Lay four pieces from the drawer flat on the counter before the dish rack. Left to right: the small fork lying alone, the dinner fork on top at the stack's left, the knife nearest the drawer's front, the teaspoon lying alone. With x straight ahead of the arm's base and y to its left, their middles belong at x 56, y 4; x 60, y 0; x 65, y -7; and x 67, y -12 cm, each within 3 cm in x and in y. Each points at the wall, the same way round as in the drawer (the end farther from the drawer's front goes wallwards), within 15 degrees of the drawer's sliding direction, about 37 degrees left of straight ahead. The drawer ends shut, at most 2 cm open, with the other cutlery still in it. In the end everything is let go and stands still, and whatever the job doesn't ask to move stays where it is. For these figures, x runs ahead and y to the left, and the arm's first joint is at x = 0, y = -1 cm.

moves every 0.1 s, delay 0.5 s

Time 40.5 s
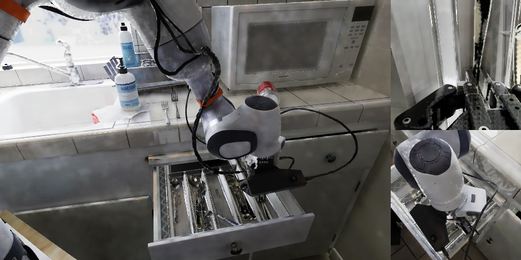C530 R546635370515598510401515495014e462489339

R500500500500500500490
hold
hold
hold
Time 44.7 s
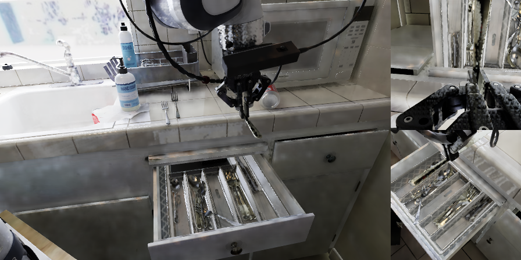C530 R525563379514599509402515488010e424456310

R493500519
R489500524
R483501535
R489502524
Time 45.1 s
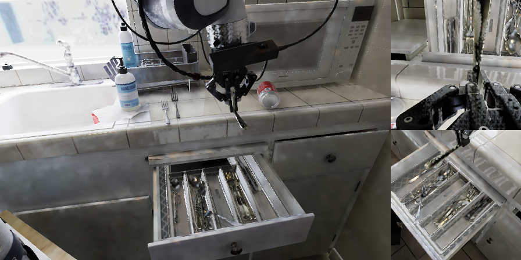C530 R520564389514599509402515488010e424456313

R493500519
R489499523
R482501535
R489502524
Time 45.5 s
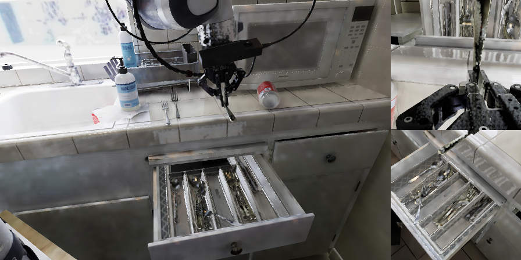C530 R516564398514598510402516488010e424457317

R493501520
R489499524
R482501535
R489502524
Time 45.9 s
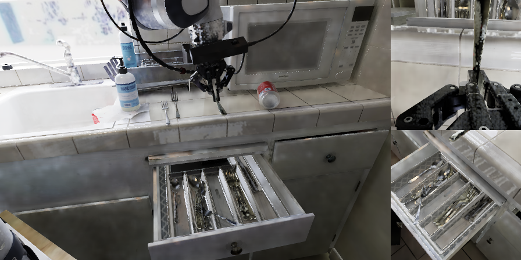C530 R510565410515598509402516488010e424458322

R494509517
R492515519
R490515520
R496516512
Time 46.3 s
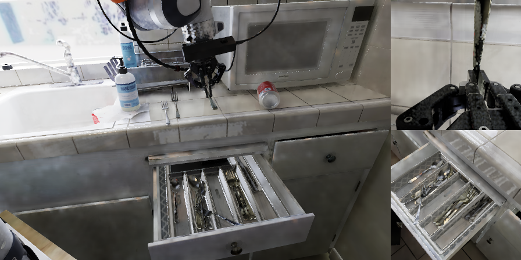C530 R506565419515598509402516488010e424460327

R502515501
R501516501
R499515503
R499505501
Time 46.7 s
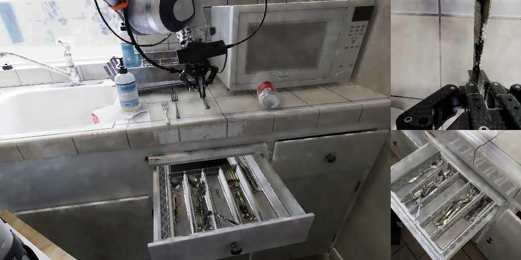C530 R501571429515599509402516488010e425463333

R500499499
R500498500500500500514
R499499500500500500509
R499499500500500500509
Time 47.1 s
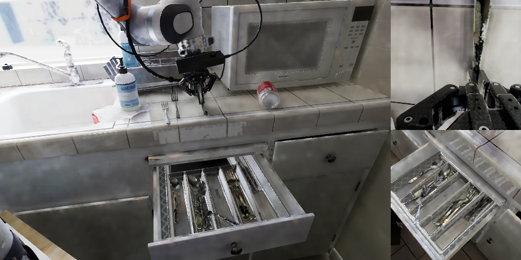C530 R502577429515599509402516489010e426465337

hold
hold
hold
hold
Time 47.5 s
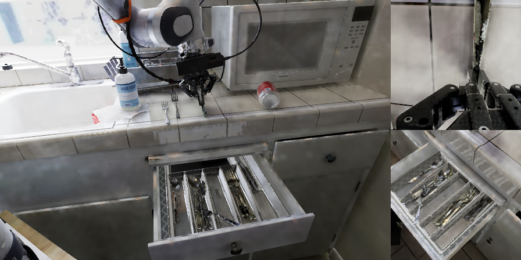C530 R502577429515599509402516489018e426465337

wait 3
R501492499
R501483499
R502474492
R502473486
R503479484
R502484486
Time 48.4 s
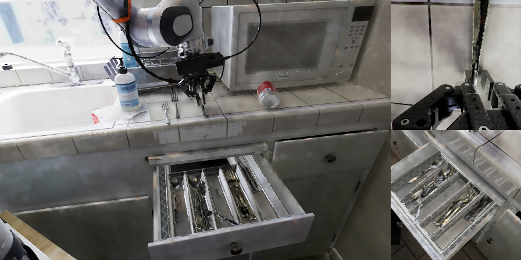C530 R502576429515598509402516489019e426464336

R501493494
R501498498
hold
hold
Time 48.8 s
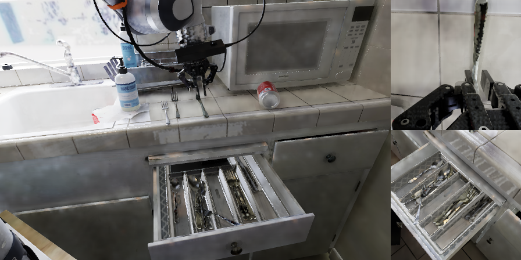C530 R503566425515598509402516489019e424461331

hold
hold
hold
hold
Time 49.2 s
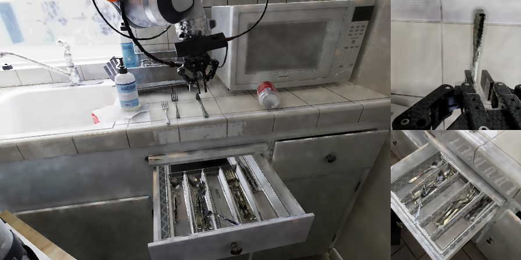C530 R503564423515599509402516489019e424460328

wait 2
R488502496500499505493
R476503491500497509493
R466503486501496512495
R465502484501496512500
R471503487501497511500
R475503490501497509500
R477502490501497508500
R477501489500498508500
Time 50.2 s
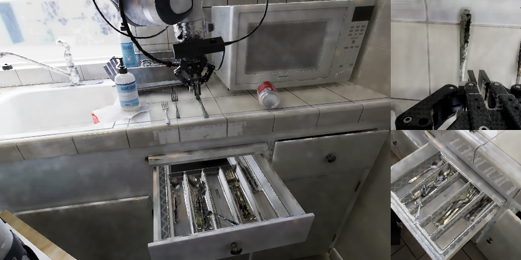C530 R495565421504599510401506486012e423459326

R482500492500498507500
R488501495500498505500
R490501496501499503500
R491501495500499503500
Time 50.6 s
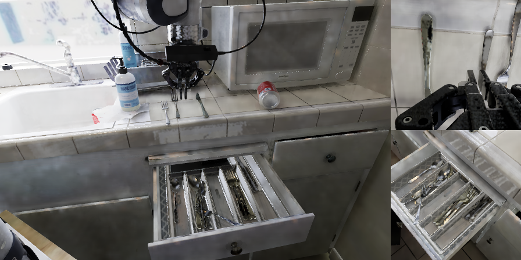C530 R484567416490599511402492481012e422458322

R491500495500499503500
R492500496500499503500
R492500496501499503500
R491500495
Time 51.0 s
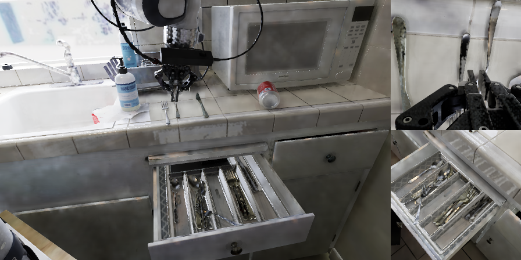C530 R478567414482598511403485479012e421457320

R493500496500500502500
R496499498
hold
hold
